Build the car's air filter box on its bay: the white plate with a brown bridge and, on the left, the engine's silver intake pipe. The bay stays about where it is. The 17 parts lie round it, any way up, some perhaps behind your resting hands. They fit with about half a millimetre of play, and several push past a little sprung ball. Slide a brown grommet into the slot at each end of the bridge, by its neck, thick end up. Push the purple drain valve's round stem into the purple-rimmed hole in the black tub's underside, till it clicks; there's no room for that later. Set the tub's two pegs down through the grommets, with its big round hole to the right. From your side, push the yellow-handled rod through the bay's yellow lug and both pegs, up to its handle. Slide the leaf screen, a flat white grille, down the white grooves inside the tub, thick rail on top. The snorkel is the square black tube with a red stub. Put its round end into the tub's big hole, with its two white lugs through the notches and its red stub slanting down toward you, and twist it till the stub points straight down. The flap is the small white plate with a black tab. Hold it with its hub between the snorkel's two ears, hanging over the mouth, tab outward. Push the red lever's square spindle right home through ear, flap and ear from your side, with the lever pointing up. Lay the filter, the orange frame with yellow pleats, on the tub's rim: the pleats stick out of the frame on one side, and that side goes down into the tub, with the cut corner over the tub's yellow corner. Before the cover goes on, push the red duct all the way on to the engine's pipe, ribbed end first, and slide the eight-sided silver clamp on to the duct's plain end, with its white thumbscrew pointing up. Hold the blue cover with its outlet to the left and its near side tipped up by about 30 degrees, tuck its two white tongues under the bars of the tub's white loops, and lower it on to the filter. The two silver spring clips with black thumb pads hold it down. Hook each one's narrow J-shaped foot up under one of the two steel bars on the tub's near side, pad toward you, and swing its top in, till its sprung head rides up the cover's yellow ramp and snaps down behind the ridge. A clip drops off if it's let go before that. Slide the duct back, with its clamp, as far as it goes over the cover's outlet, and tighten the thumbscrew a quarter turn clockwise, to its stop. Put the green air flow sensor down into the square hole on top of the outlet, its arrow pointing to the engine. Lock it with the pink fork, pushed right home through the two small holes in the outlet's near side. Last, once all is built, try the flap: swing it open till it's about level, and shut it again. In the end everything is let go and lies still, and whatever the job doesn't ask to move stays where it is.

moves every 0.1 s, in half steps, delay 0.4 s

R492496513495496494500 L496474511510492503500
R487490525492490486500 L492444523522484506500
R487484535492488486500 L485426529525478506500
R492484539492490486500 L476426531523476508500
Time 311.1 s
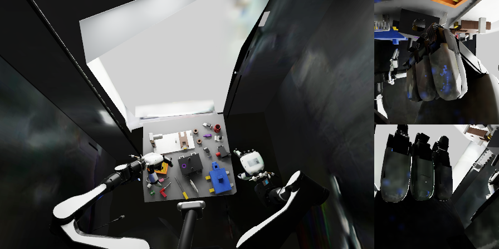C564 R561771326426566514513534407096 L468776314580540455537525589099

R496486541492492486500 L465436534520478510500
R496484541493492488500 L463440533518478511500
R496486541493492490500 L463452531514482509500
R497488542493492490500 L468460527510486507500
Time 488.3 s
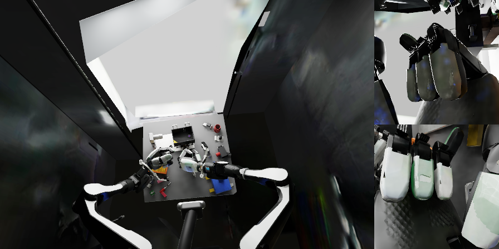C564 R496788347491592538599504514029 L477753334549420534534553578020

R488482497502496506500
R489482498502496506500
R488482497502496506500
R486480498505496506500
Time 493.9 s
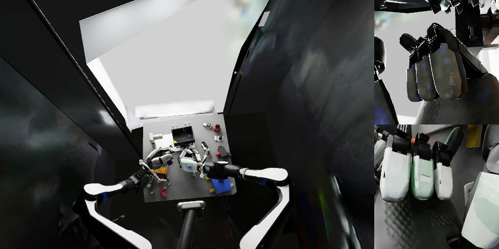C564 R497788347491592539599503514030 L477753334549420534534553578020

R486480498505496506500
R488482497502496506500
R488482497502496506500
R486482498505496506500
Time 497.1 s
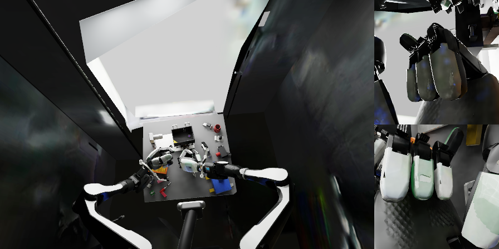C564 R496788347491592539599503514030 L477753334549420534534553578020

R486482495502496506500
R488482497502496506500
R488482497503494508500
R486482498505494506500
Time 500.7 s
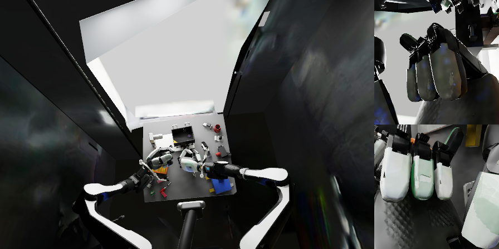C564 R497788347492592539599503514030 L477753334549420534534553578020

R488482497504496505500
R488482497504496505500
R488482497502496506500
R485482496503494508500
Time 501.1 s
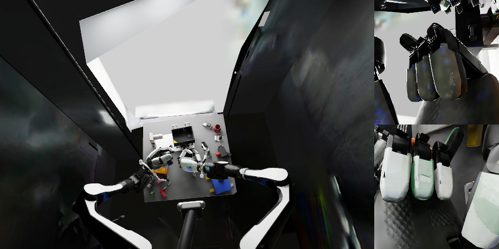C564 R496788347491592539599504514030 L477753334549420534534553578020

R485482496505494506500
R485480496505496506500
R488482497502496506500
R488482497502496506500
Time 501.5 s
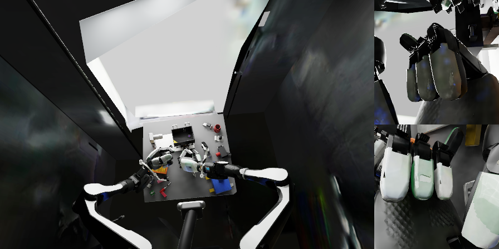C564 R497788347491592538599503514030 L477753334549420534534553578020

R486480498505496506500
R486482498504496505500
R486482495502496506500
R488482497502496506500
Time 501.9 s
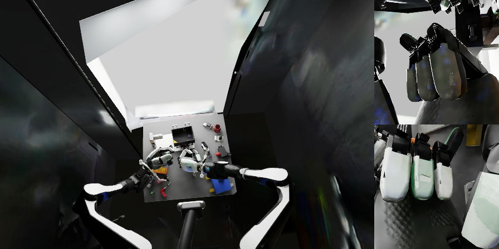C564 R496788347491592538599504514030 L477753334549420534534553578020

R486482495503494508500
R486482498505494506500
R486480498505496506500
R486482498502496506500
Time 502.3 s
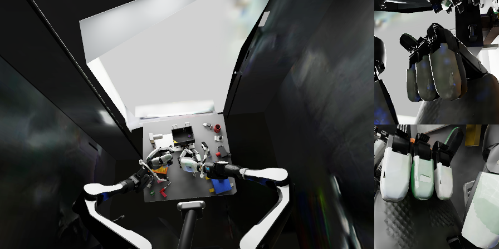C564 R497788347492592538599503514030 L477753334549420534534553578020

R488482497502496506500
R488482497504496505500
R488482497504496505500
R486482498504496505500
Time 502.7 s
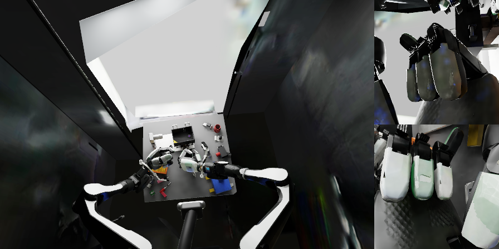C564 R496788347491592539599504514030 L477753334549420534534553578020

R486482498503496508500
R486482498503496508500
R486482495503496508500
R488480497504496505500
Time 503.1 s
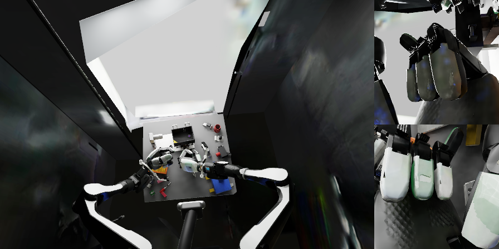C564 R497788347492592539599503514030 L477753334549420534534553578020

R488482497502496506500
R486482498502494506500
R486482498504494505500
R486480498505496506500
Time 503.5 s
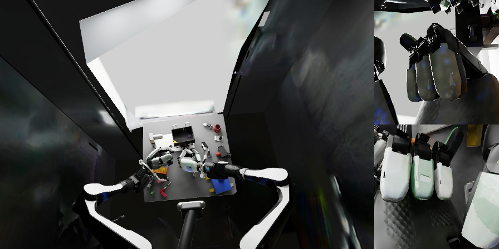C564 R496788347491592539599504514030 L477753334549420534534553578020

R486480498503496508500
R488482497502496506500
R486482498505496506500
R486482498505496506500
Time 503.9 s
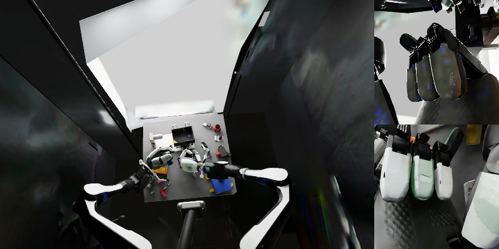C564 R496788346491592538599503515030 L477753334549420534534553578020

R486482495502496506500
R486482495502496506500
R488482497502496506500
R486482498502496506500
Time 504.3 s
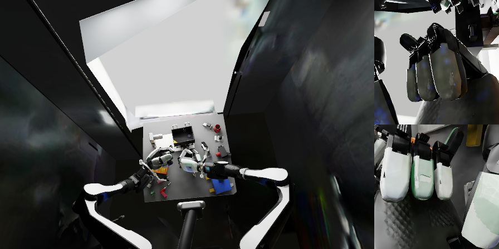C564 R496788347491592539599503514030 L477753334549420534534553578020

R486482498505496506500
R486482498505496506500
R488482497502496506500
R488482497502494506500
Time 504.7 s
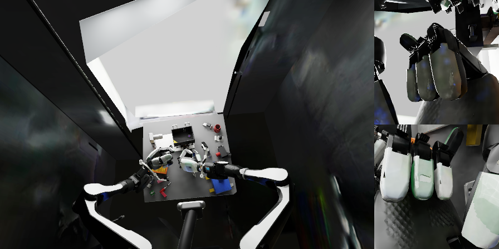C564 R496788346491592538599504514030 L477753334549420534534553578020

R486482498505494506500
R486480498505496506500
R488482497502496506500
R486482495502496506500
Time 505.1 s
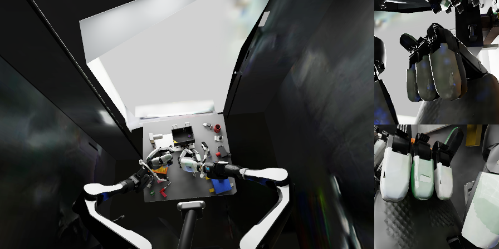C564 R496788346491592538599503514030 L477753334549420534534553578020

R486482498504496505500
R486482498502496506500
R488482497503496508500
R485480496505496506500
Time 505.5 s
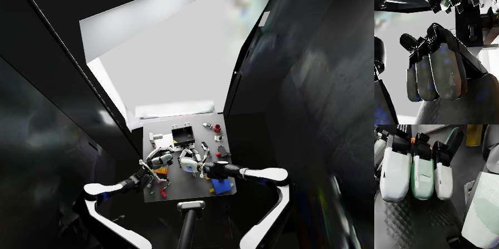C564 R496788347491592539599504514030 L477753334549420534534553578020

R486482495502496506500
R488482497502496506500
R486482498505494506500
R486482498505494506500
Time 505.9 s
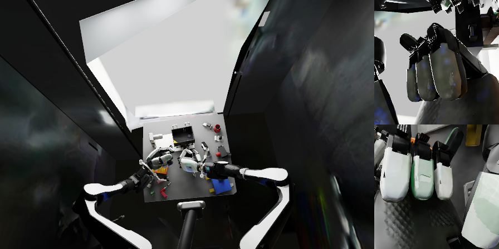C564 R496788347491592539599503514030 L477753334549420534534553578020

R485482496502496506500
R488480497502496506500
R488482497504496505500
R486482498505496506500
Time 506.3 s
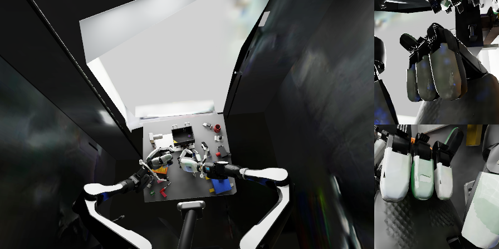C564 R496788347491592539599504514030 L477753334549420534534553578020

R485482496503496508500
R486482495502496506500
R488480497502496506500
R488482497504496505500
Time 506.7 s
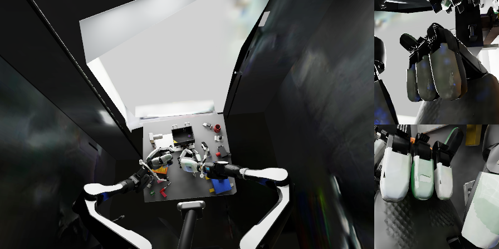C564 R497788347492592539599503514030 L477753334549420534534553578020

R486482498505494506500
R485482496503494508500
R485482496503496508500
R488482497504496505500
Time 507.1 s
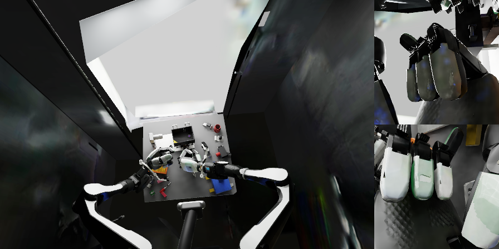C564 R497788347492592538599503514030 L477753334549420534534553578020

R488482497502496506500
R488482497502496506500
R486482498504496505500
R486482498504496505500
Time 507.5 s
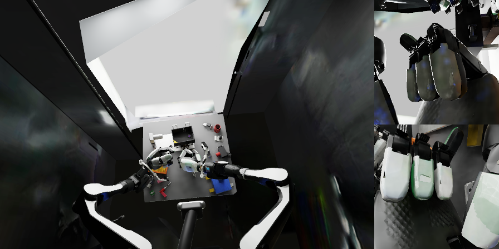C564 R496788347491592539599504514030 L477753334549420534534553578020

R486482495503496508500
R485480496503494508500
R485482496502494506500
R486480498505496506500
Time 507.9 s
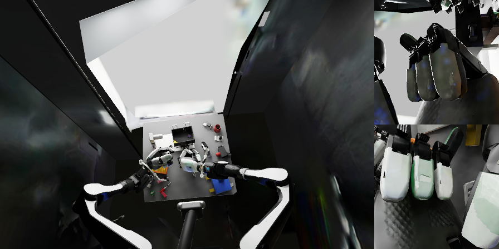C564 R497789347492592539599503514030 L477753334549420534534553578020

R488482497505496506500
R488482497502496506500
R488482497502496506500
R486482498504496505500
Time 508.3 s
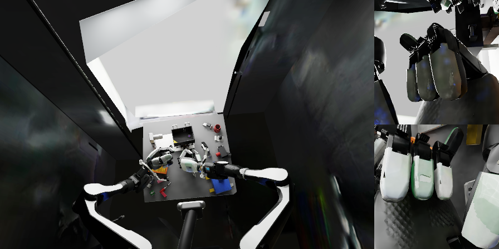C564 R496788347491592539599503515030 L477753334549420534534553578020

R486482498504496505500
R486482495503496508500
R485480496503496508500
R485482496502494506500
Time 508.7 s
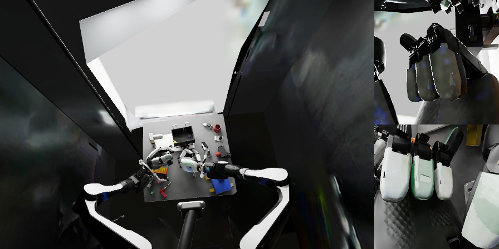C564 R497788347491592539599503514030 L477753334549420534534553578020

R486482495502494506500
R488480497505496506500
R486482498505496506500
R486482498502496506500
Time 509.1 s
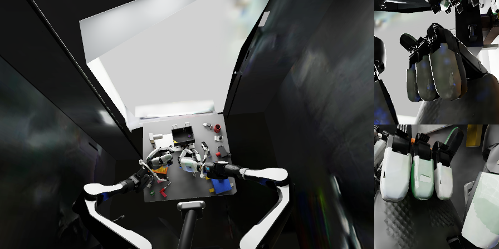C564 R496788346491592538599504514030 L477753334549420534534553578020

R486482498502496506500
R488482497505496506500
R488482497505496506500
R488482497502496506500
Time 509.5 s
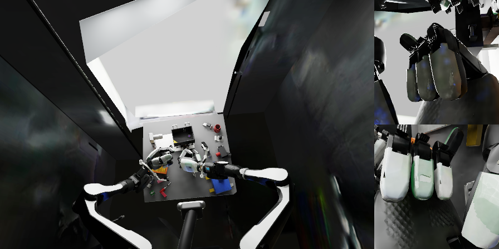C564 R496788346491592538599504514030 L477753334549420534534553578020

R488482497502496506500
R486482498502496506500
R485482496502496506500
R486482498505494506500
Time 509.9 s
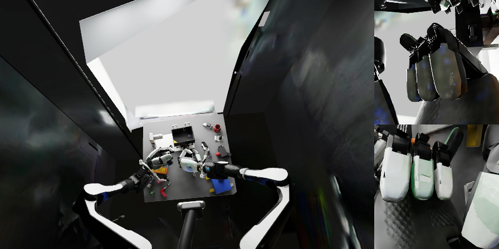C564 R496788347491592539599503514030 L477753334549420534534553578020

R486482498505494506500
R488482497504496505500
R488480497504496505500
R488482497502496506500
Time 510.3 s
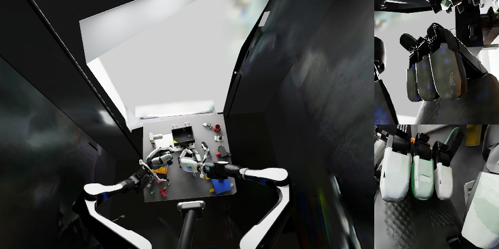C564 R497788347491592538599504514030 L477753334549420534534553578020

R485482496503496508500
R486482498505496506500
R485482496502496506500
R488482497502496506500
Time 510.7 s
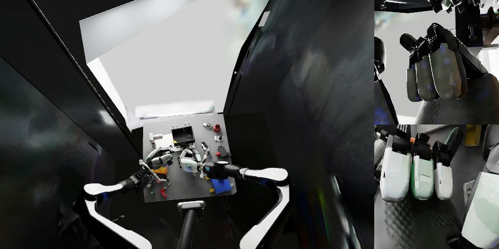C564 R497789347492592538599503514030 L477753334549420534534553578020

R488482497503496508500
R486480498505494506500
R485480496502494506500
R486482498504496505500
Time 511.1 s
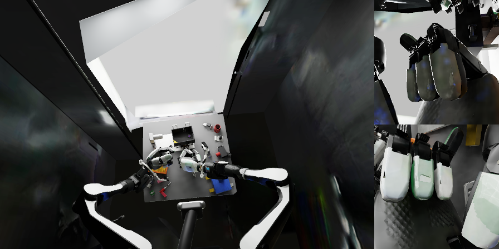C564 R497788347492592538599503514030 L477753334549420534534553578020

R487482500505496506500
R488482497503496508500
R488482497502496506500
R486482498502496506500
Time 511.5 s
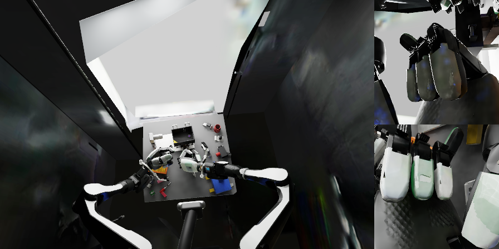C564 R496788346491592539599503515030 L477753334549420534534553578020

R486482498504496505500
R486482495505496506500
R488482497503496508500
R486482495502496506500
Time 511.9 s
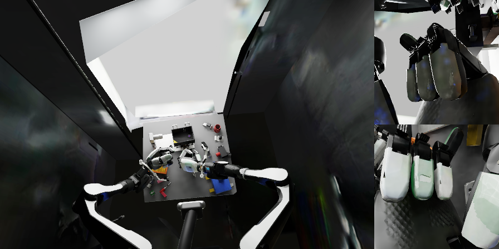C564 R496788347491592538599504514030 L477753334549420534534553578020

R488482497504496505500
R486482498502496506500
R485482496502494506500
R486480498505494506500
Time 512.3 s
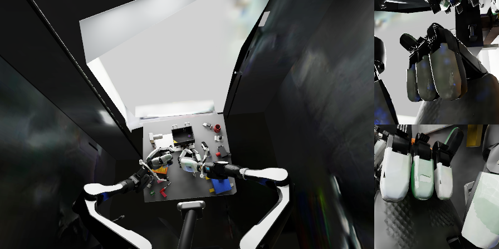C564 R496788347491592539599504514030 L477753334549420534534553578020

R486480498505496506500
R488482497503496508500
R488482497502496506500
R486482498502496506500
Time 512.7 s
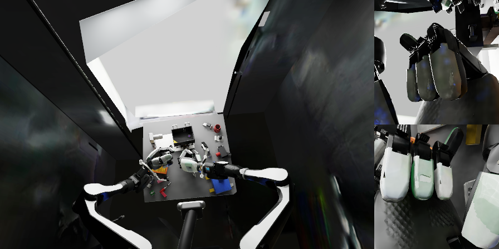C564 R496789346491592538599503514030 L477753334549420534534553578020

R486482498504496505500
R488482497505496506500
R488482497505496506500
R488482497502496506500
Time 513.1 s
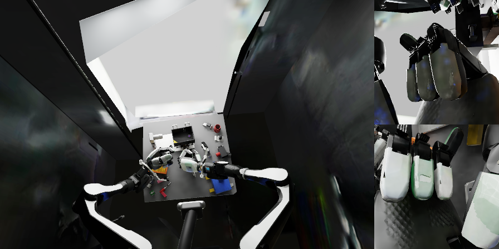C564 R496788346491592538599504514030 L477753334549420534534553578020

R485482496502496506500
R485482496503496508500
R488482497502496506500
R488482497502494506500
